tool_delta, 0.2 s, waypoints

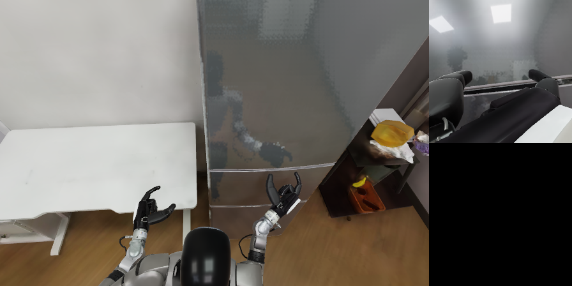R 288 784 449, -6 -58 81, 98 9 15, 93, tips -2 54 197, 2 168 199, -6 101 122, -28 105 122, -47 110 119. L -200 858 396, 73 -13 67, -67 1 74, 95, tips 19 52 197, 23 166 202, 23 99 124, 44 101 121, 65 103 122. Camera 1087, 1 78 62, 100 -1 0

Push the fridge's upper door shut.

R509486489507498502508t500502500i500499500 L500500500500500500505t500501500i500499500
